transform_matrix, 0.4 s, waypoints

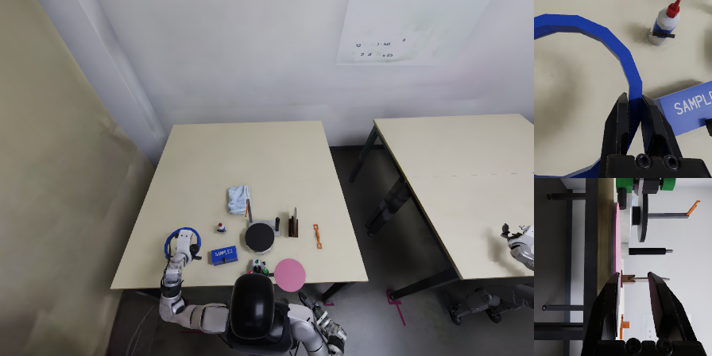R 110 -175 20, 76 65 1, 0 0 100, 24. L 285 290 133, 67 -12 -74, -17 -99 0, 12. Camera -65 -41 1072, 62 1 -79, 0 -100 -2
right matrix: -0.654 -0.005 0.756 0.110 0.756 -0.002 0.654 -0.175 -0.002 1.000 0.005 0.020; gripper: 0.024
left matrix: 0.725 -0.168 0.668 0.285 -0.123 -0.986 -0.115 0.290 0.678 0.001 -0.735 0.133; gripper: 0.012

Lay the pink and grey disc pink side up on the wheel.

right matrix: -0.656 -0.001 0.755 0.131 0.755 0.004 0.656 -0.160 -0.004 1.000 -0.003 0.004
left matrix: 0.724 -0.168 0.669 0.286 -0.122 -0.986 -0.115 0.290 0.679 0.002 -0.734 0.133; gripper: 0.000
